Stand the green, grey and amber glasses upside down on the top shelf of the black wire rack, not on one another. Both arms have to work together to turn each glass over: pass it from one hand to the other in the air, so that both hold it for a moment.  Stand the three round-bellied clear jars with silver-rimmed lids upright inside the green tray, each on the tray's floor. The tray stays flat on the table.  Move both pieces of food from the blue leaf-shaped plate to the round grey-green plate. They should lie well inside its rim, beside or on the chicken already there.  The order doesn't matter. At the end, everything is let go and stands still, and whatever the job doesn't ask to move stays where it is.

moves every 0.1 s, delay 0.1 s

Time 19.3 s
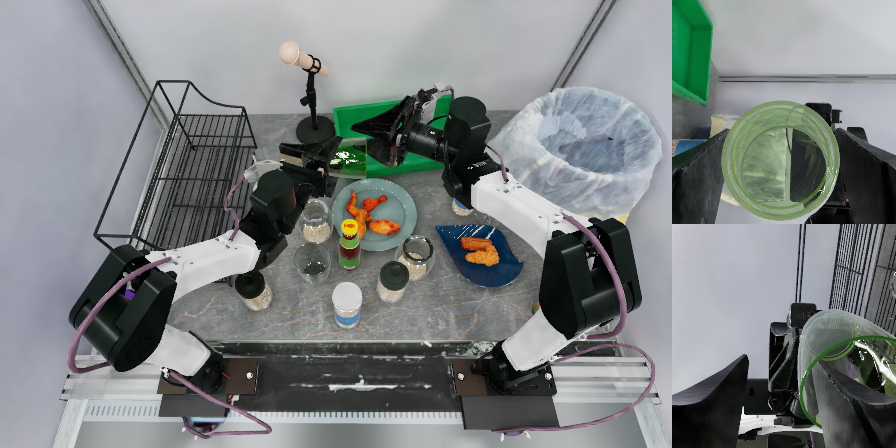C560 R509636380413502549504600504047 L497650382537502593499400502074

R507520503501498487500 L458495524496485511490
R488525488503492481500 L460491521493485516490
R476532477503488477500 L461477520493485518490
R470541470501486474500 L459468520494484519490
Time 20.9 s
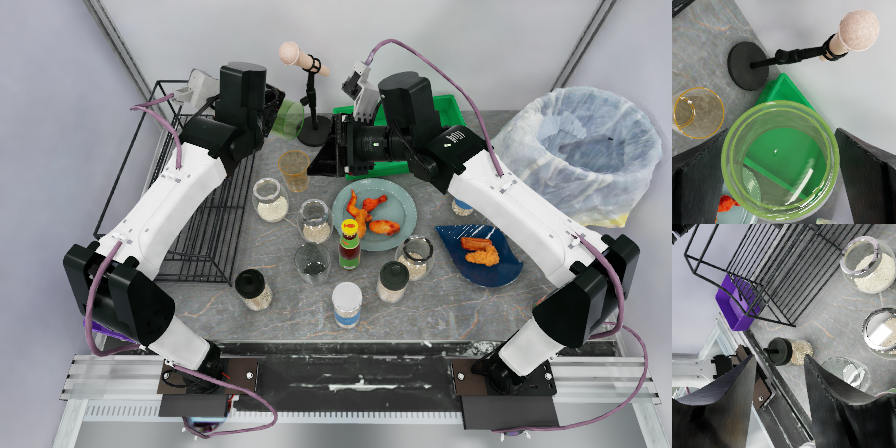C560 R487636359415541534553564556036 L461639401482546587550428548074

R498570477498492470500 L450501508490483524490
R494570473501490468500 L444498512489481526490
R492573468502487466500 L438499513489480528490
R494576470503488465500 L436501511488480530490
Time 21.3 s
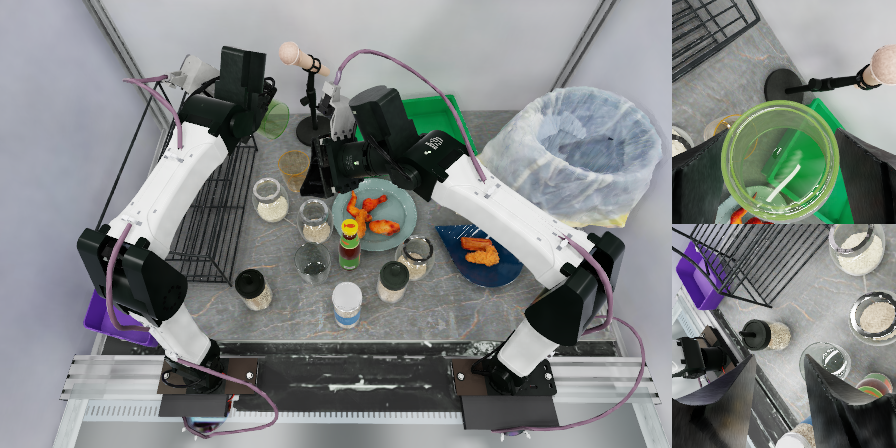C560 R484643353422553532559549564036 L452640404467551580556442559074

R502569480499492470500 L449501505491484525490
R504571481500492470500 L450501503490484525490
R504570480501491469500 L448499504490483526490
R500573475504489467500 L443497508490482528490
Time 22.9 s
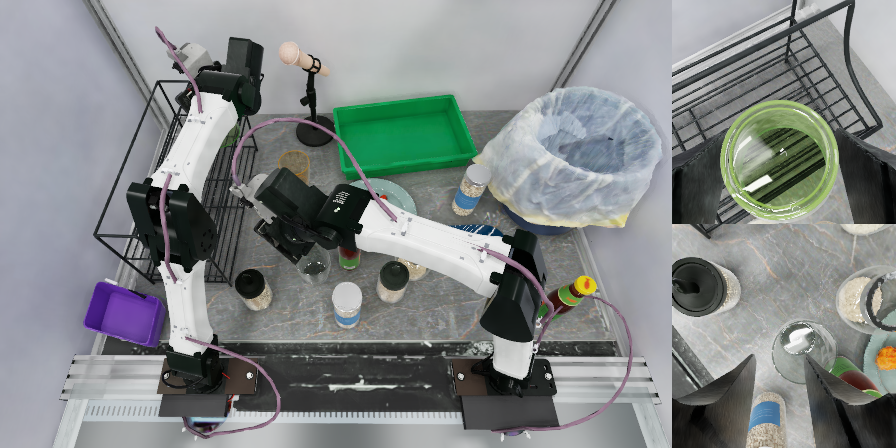C560 R472669338448578536555498583036 L425653414427544552555494583074

R515560488494497482500 L478491495503490512490
R514557489494497483500 L478491494502490512490
R515554489494497483500 L479489494502490512490
R516552488494497483500 L479486494503491511490
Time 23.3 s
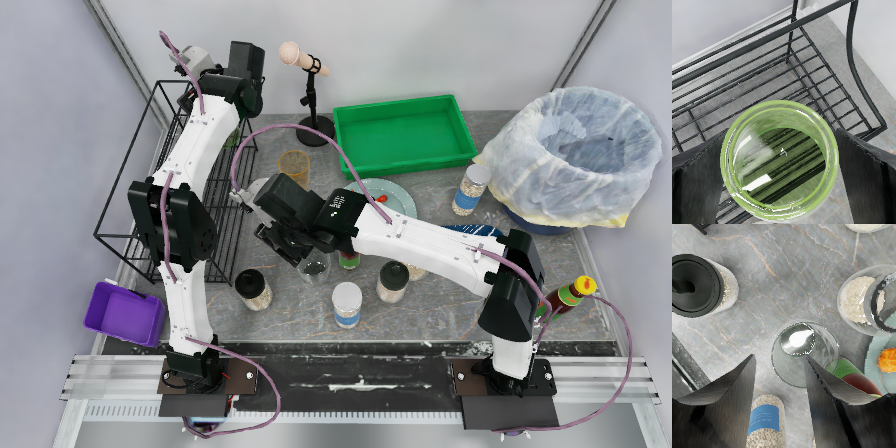C560 R472672338449578536555497584036 L424655414426544551555495583074

R516550489494498483500 L479485494503491511490
R516550488494498483500 L479486494503491511490
R516550488494498484500 L479484494502491511490
R516549488494498484500 L479484494502491511490
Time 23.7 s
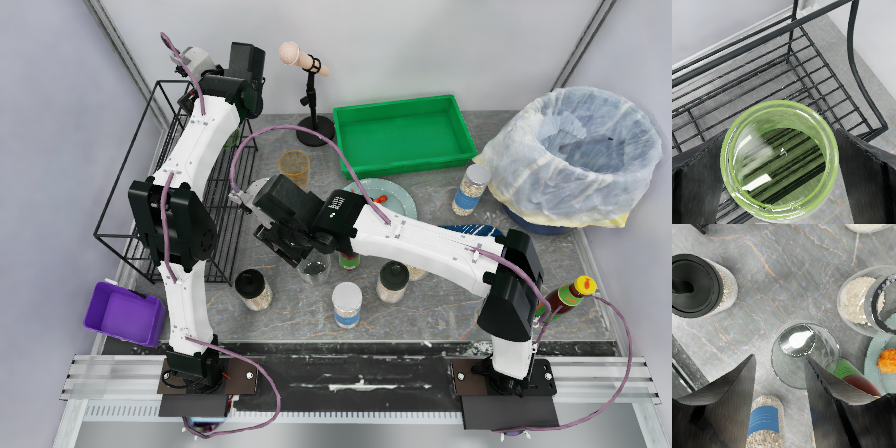C560 R471672338450578536554496584036 L424656414426543551555495583074

R517549489494498484500 L479483493502491511490
R517549489493498484500 L479483493502491511490
R517549488493498484500 L479483493502491511490
R517549488493498484500 L479483493502491511490
R517549488493498484500 L480483493502491511490
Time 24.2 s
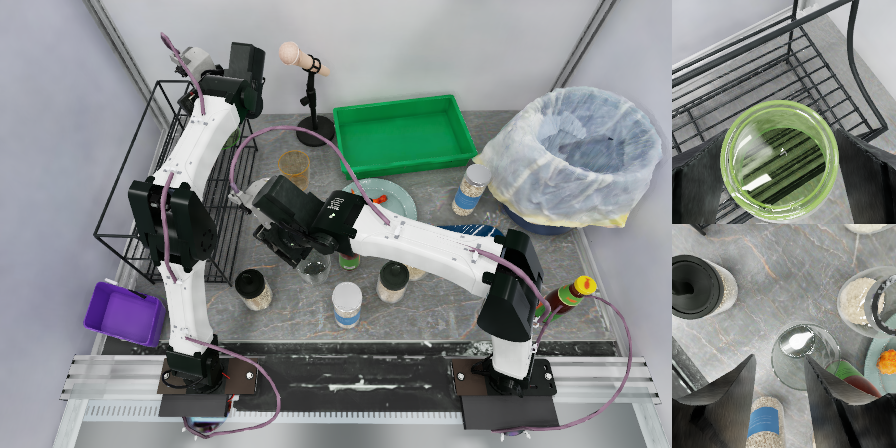C560 R471673338450578537554496584036 L424656414426543551555495584074

R517549488493498484500 L481484494502491510490
R517549488493498484500 L484485495502493509490
R516544489494498485500 L487487495502494508490
R514531491495498488500 L489490495501494508490
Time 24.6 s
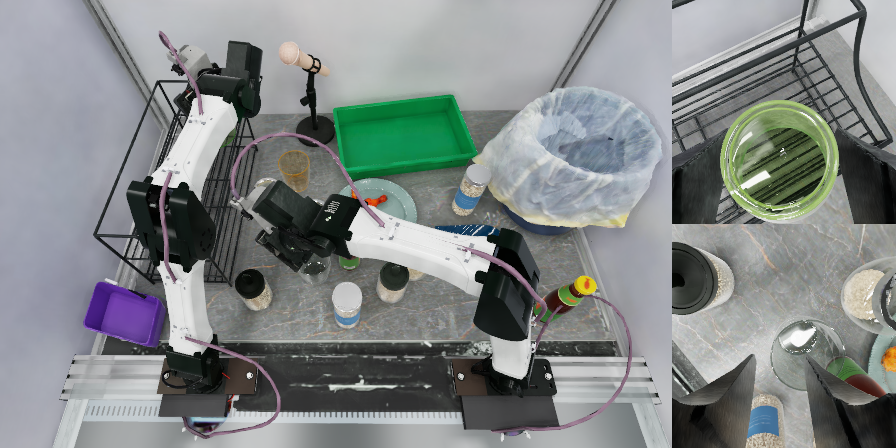C560 R473679337454582534554495584036 L422654414423541550553496585074

R510513494497499493500 L489490495502494508490
R506500497 L489490495502494508490
R505498498 L489490496502494507490
R504498498 L490491495502494507490
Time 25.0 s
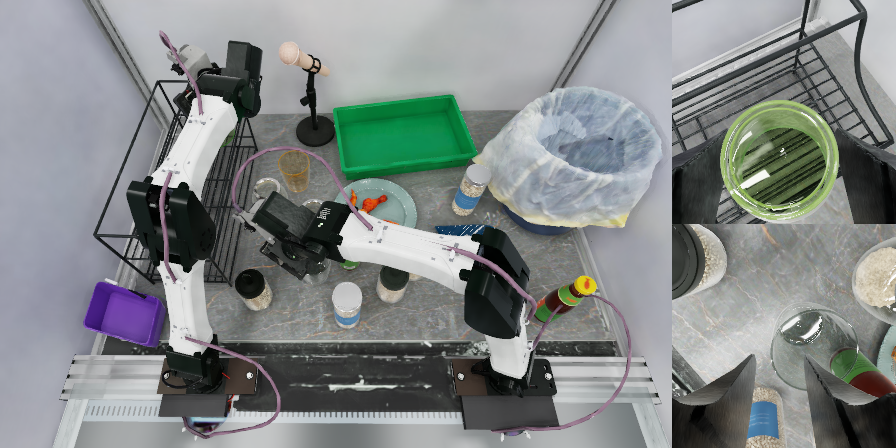C560 R475685336460586531553494585036 L422654414423540549553496585074

R504498498 L490491495502494507490
R504498498 L490491495501494507490
R504498498 L490491495502494507490
R504498498 L490491495502494507490
R503498498 L490491495502494507490
R502497499 L490491496501495507490
R500497500 L490491495501495507490
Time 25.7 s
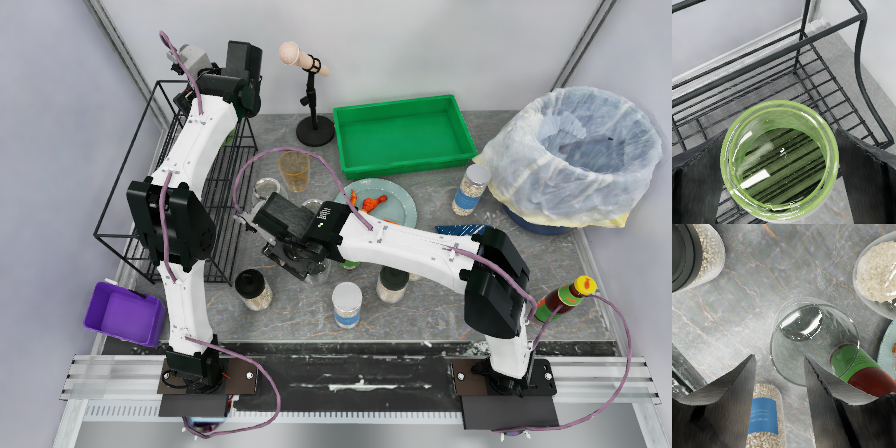C560 R476686335461587530552494585036 L422654414423540549552496585074

R499496500 L491492496501495506490
R498496501 L491492496502495506490
R498496501 L492492496502495506490
R496509500501499502500 L487501495502494507490
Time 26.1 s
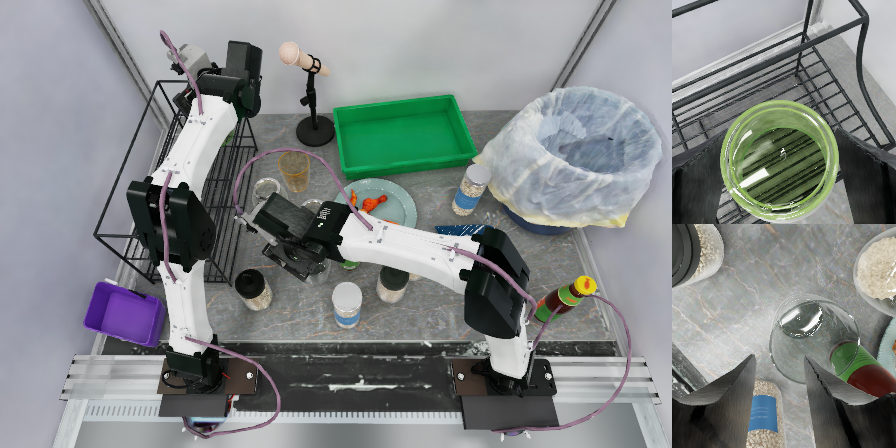C560 R476686335462587530552494585036 L421653414422539549552497585074

R494522500502499503500 L482511493502493509490
R493532500502499503500 L481520493502493509490
R493534500502499503500 L482518493504494509490
R489525503502500504500 L486504496508495507490
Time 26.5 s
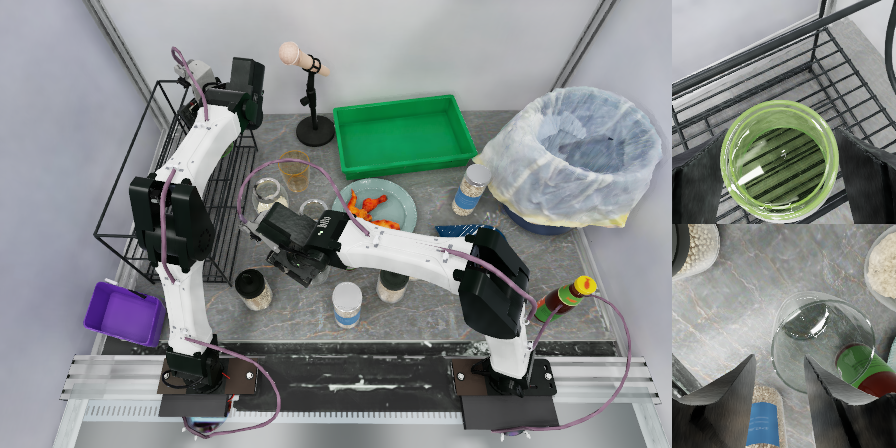C560 R477693334463588529552493585036 L419664412419538545550503586074

R488521505502500505500 L490494497509495506490
R490515505502500504500 L492496497506496504490
R493510504502500503500 L493501498505496504490
R494505503501500503500 L493502496503496503490
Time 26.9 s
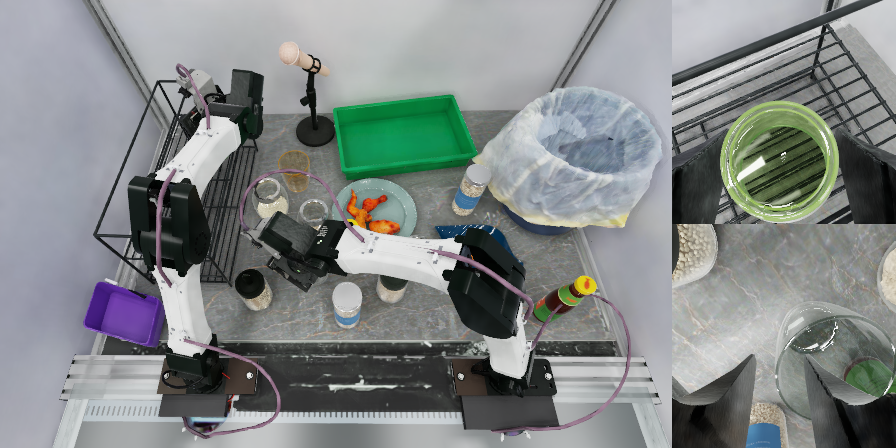C560 R476698334461587530551493586036 L417666413418533546549500587074

R495503503 L494502496502497503490
R496504502501501502464 L495503496500497502515
R497504502501501501464 L495503496500497502515
R497504502501501501478 L495503495500498502515
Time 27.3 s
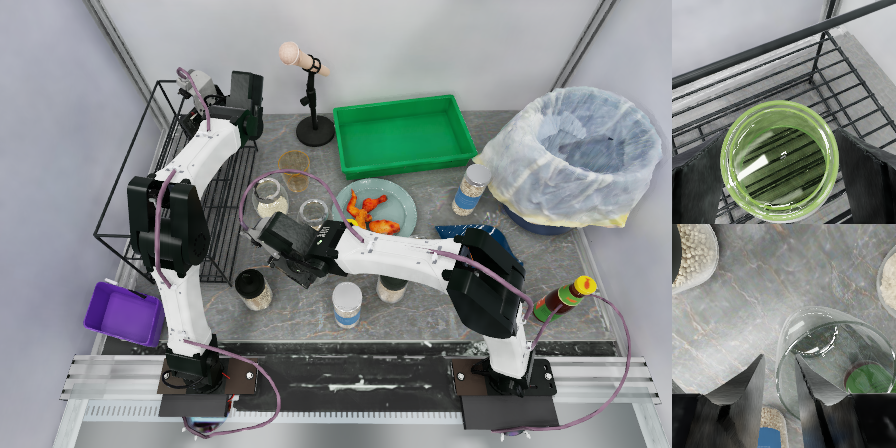C560 R475698334460587530551494586014 L417665413417531546548498588080

R497504502501500501495 L495503495500498502500
R497504502501500501495 L495503495499498502500
R497504502501501501495 L495500495499498502500
R497504502 L496499495500498502500
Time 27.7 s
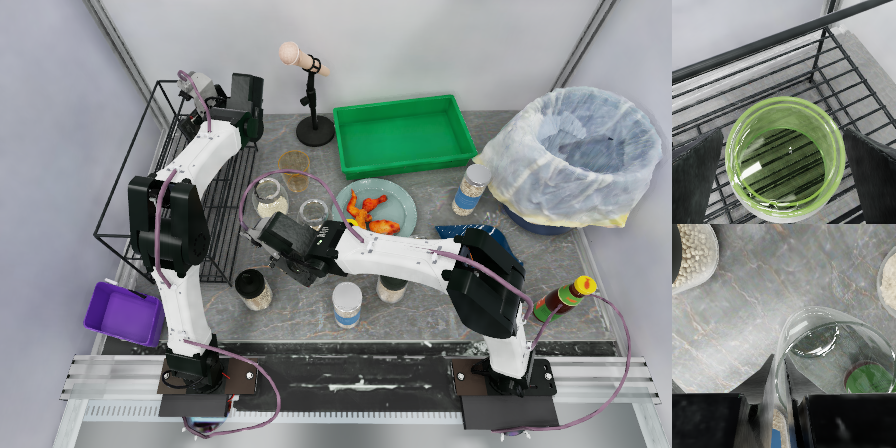C560 R475698334460587530551493586006 L417667413417531546548498588087

R497493502 L496490495499498502500
R497481502 L496481495499498502500
R497464503500501504495 L496464495499498502500
R495447504499502506495 L496450495499498502500
R491439510495506514495 L495445493498498502500
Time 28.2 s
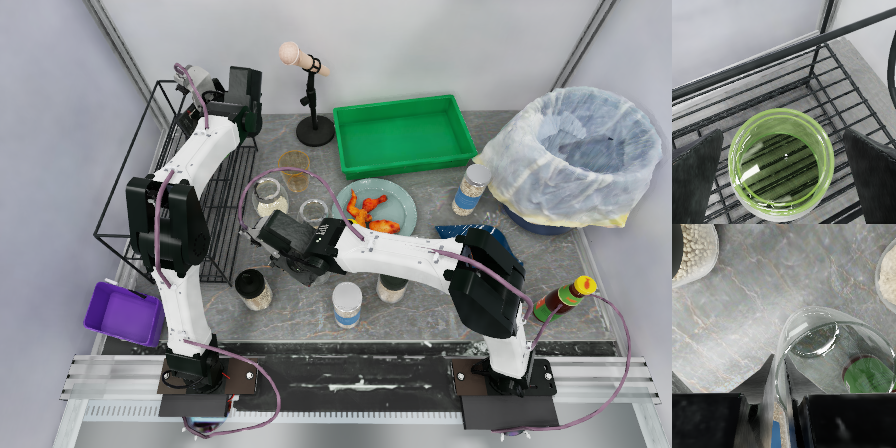C560 R476696334462588530551493586006 L417660414417531547548495588087

R490435515491509520495 L495449491495498503500
R492437519488511525495 L498459488494502498500
R495435522487513527495 L501469488495506493500
R494432522487513529495 L511483485495510488500
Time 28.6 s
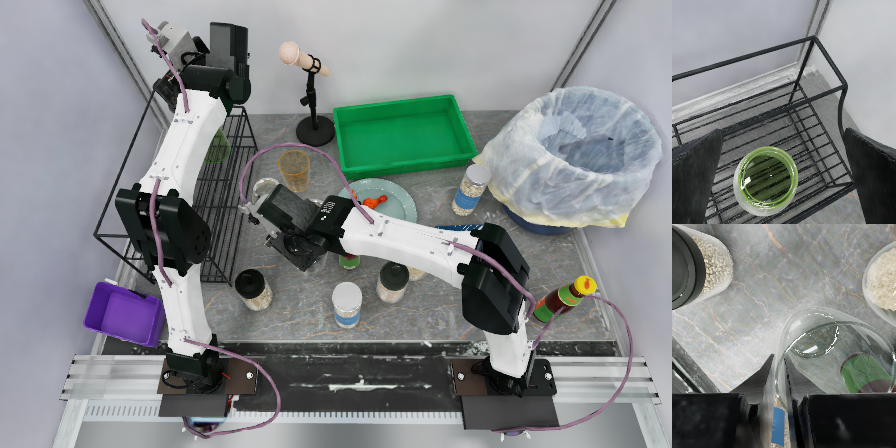C560 R474685338455585526557506582006 L417637414418528550548485586087

R492428520487512531495 L519489483497513484500
R492428519487512533495 L529491479501514482500
R493429521488512534495 L536489474505515480500
R494430523489512535495 L541489472509515478500
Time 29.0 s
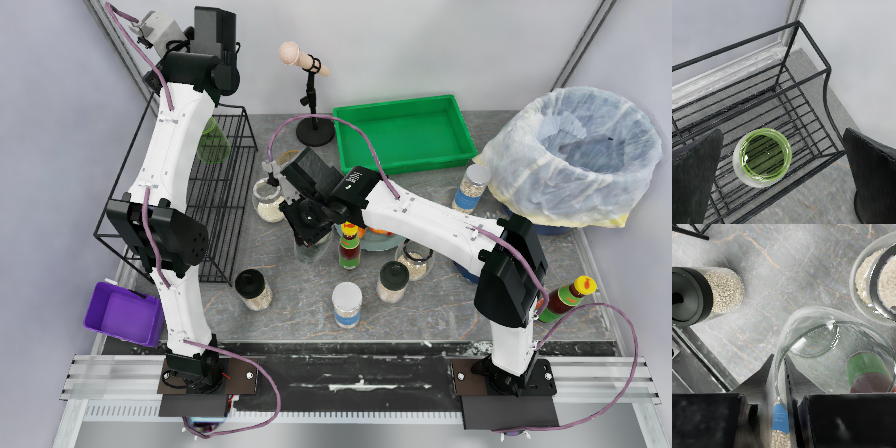C560 R476676345443579522566528570006 L421632410429539558555479581087

R495432524490511535495 L545494473510515478500
R499438523489510534495 L546502479511515477500
R502442522489510534495 L546507485511515477500
R505445523489510534495 L545511489512515476500
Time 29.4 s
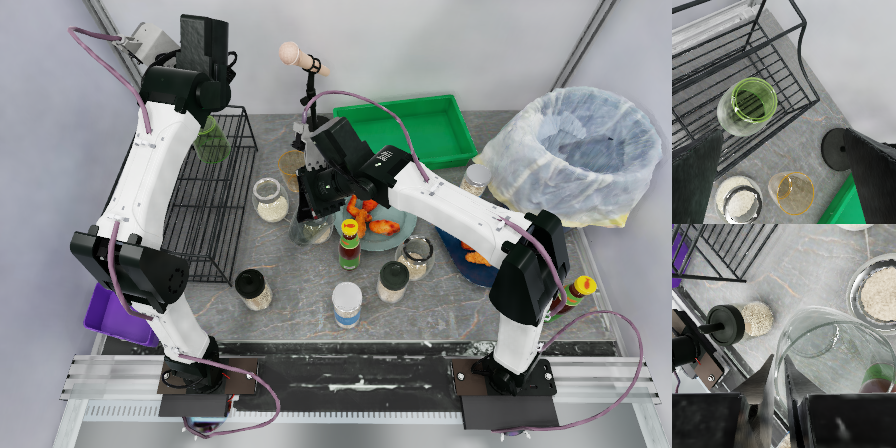C560 R478665353430567523566551555006 L431629400446546571560461570087

R507444523490510534495 L545509490513515476500
R509442523491510535495 L545507490514515475500
R511440523492509535495 L544504491515515475500
R514440522493509535495 L542504492516515475500
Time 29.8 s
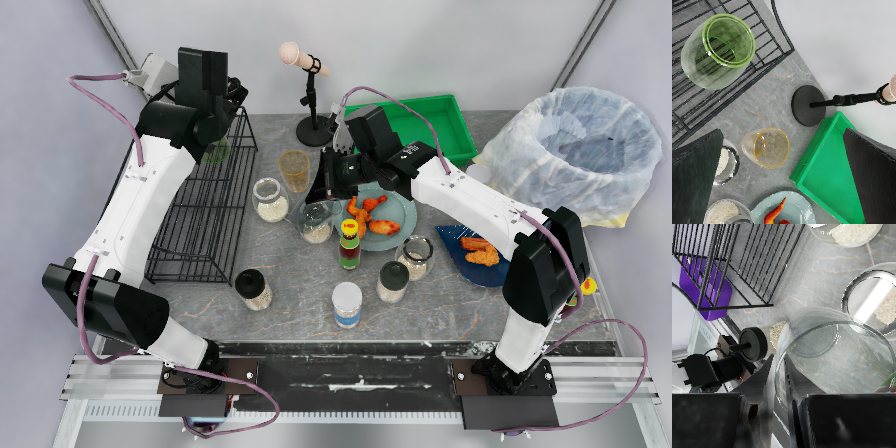C560 R483661362421555526561571535006 L441634393466549580558444559087

R516440522494509535495 L541505493516515475500
R520441521494509535495 L540506495516515475500
R523441520494508535495 L539505496516516475500
R527440519495508534495 L539505496516516475500
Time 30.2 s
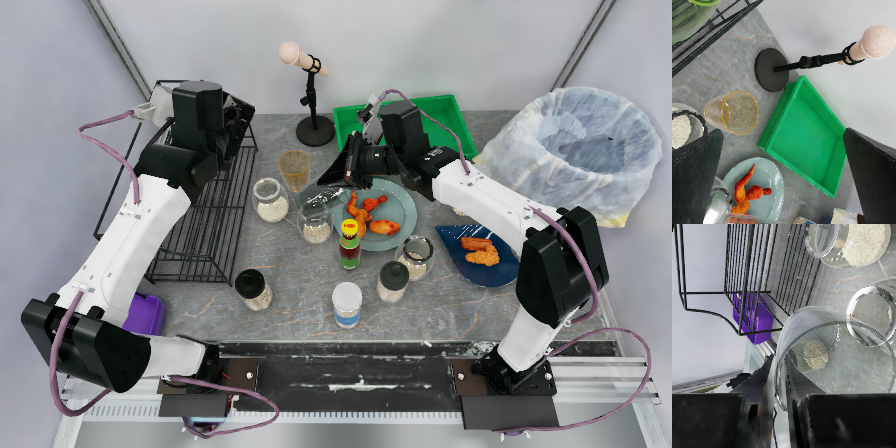C560 R490657370414540533547587516006 L450639388487545588551426545087

R531439518496508534495 L538504495516516475500
R535439515497508533495 L538502495516516475500
R538439513497507532495 L537501494516516475500
R528443506501504526495 L530495497514513480500
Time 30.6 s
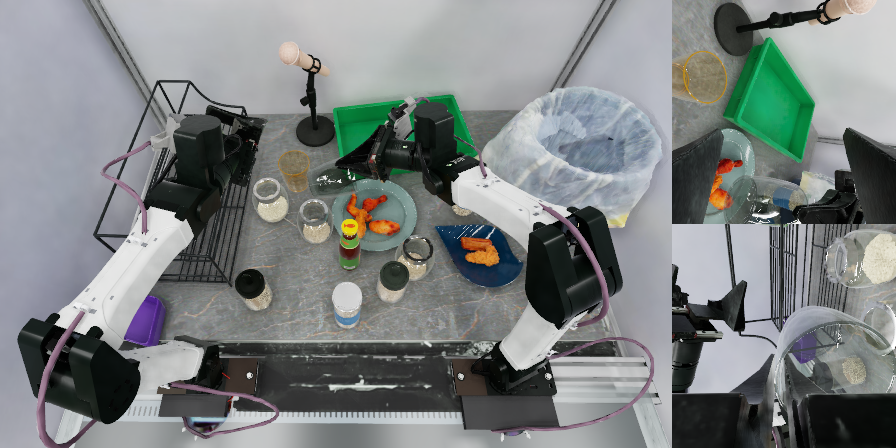C560 R501653378413524543526597498006 L458645385507536593538413531087

R516448499505500519495 L531496494514513480500
R505454492508497514495 L533495492515513479500
R500459487509495510495 L535500488515514478500
R501464488510496508495 L534500488514514479500
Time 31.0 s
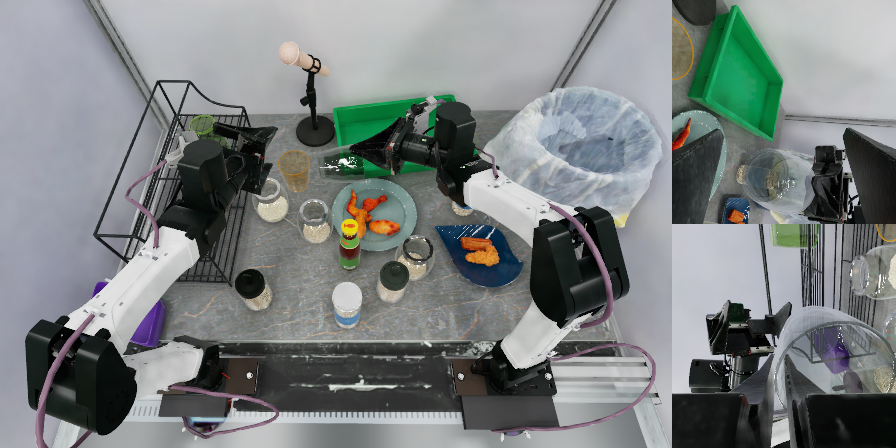C560 R507649382413515548512599492006 L465649382522525594525405520087

R501467488509496507495 L531494490514513481500
R502467489510497506495 L526490491513510484500
R502468489509497506495 L523491493510509487500
R502468489509497506495 L521495494507507490500
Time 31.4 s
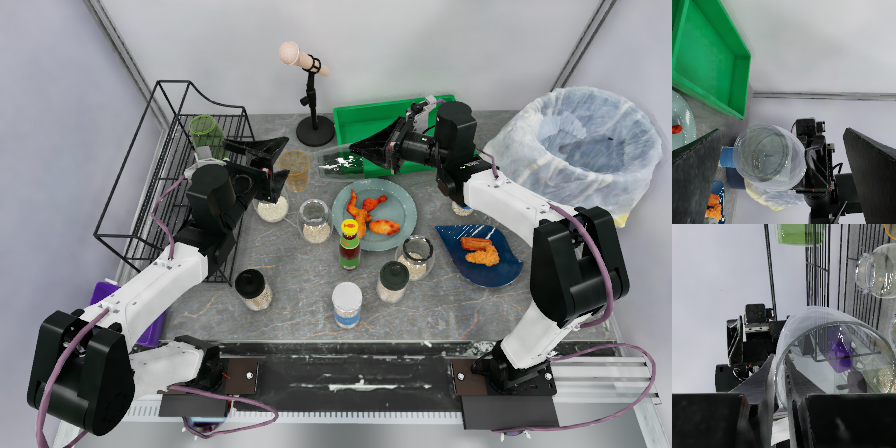C560 R507648382413514547511599492006 L471650379534512593511401509087

R502468489509497506495 L518498495505506492500
R502469489509497506495 L516503494504505494500
R502469489509497506495 L514506494503505494500
R502469489509497506495 L514507494502505495500
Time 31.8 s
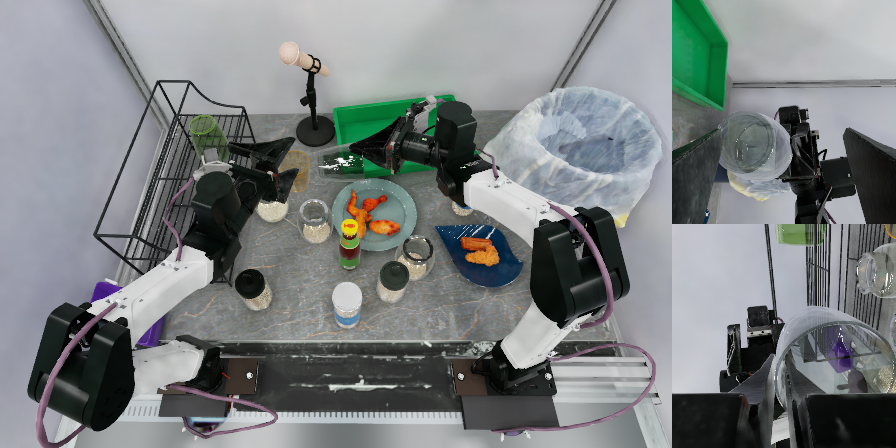C560 R507648382413514547511599492006 L475648377538504592504400503087

R502469489510497506495 L512506496501504495500
R502469489510497506495 L510505497501504497500
R502470491509497505495 L507506498500503498500
R501475493508498505495 L506507498
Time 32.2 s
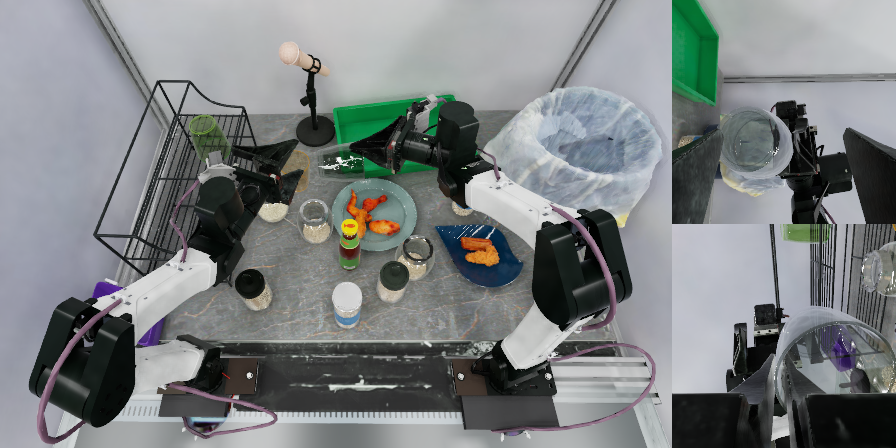C560 R507646381412512547510599494006 L477648376540501592501400501087

R501479494507498504495 L506509498
R501480495507498504495 L506509498499503499500
R501480495507498504495 L506509498
R501480495506498504495 L506509498
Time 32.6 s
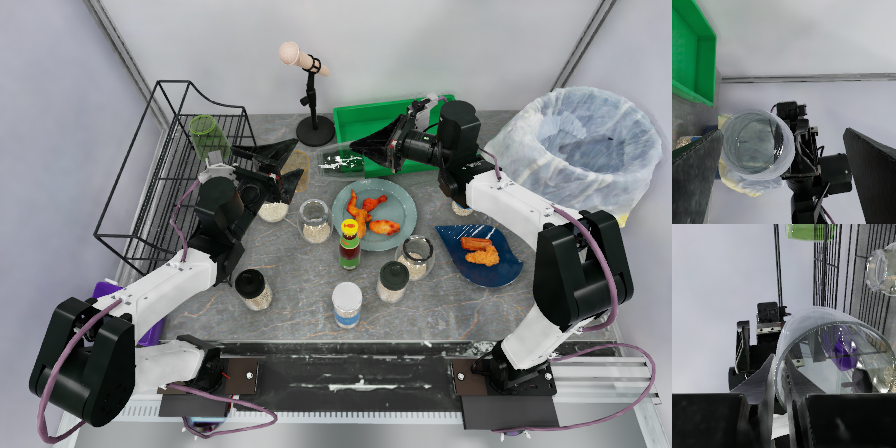C560 R507645380412511546509599494006 L477647376540500592500400500087

R501480495506498504495 L506510499
R501481495506498504495 L506510499
R501481495507499504495 L506511499498502500500
R501481496507499504495 L506510498
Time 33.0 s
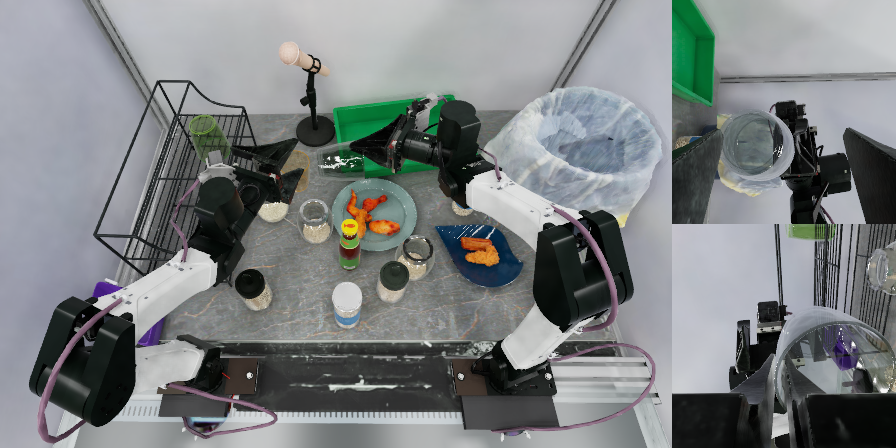C560 R507645380412511546509599494006 L477647376540500592500400500087

R501481496507499503495 L506510498
R501481496506499503495 L506510498
R501481496506499503495 L505510499
R501481496506499503495 L504510499
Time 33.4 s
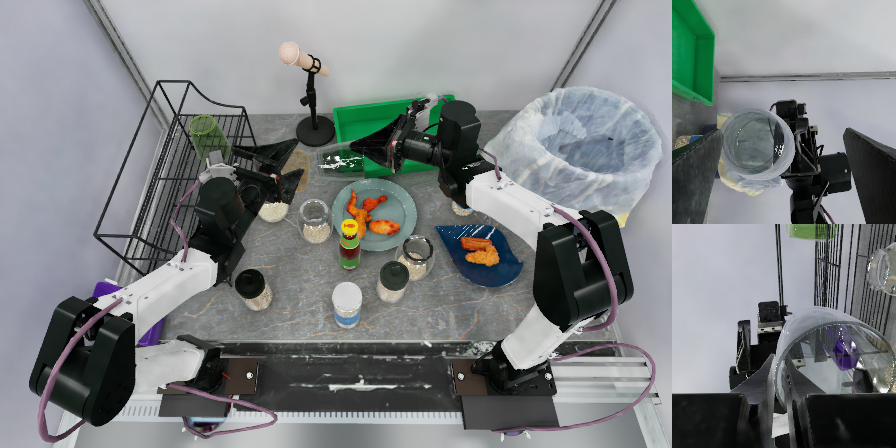C560 R507644380412510546509599495006 L478647376540500592500400500087

R501481496506499503495 L504510499
R501481496506499503495 L505510499
R501482496506499503495 L505510499
R501484496505499503495 L505510499
R501489498504499502495 L504510499
R500495499 L504510499
